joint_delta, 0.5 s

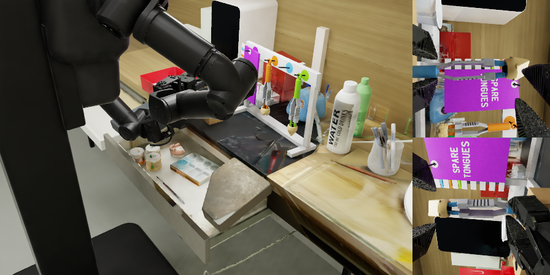R joints -49 -47 112 -123 150 18 71, 368 -10 208, 91 41 -5, -41 91 -5, 48. L joints -9 9 -61 -49 -6 -54 59, 409 9 81, 97 -12 23, -13 -99 0, 29. Camera -380 -1075 737, 49 70 -52, 81 -58 -1

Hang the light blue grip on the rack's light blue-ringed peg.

R500500500500500500500499 L498495498506496498504471
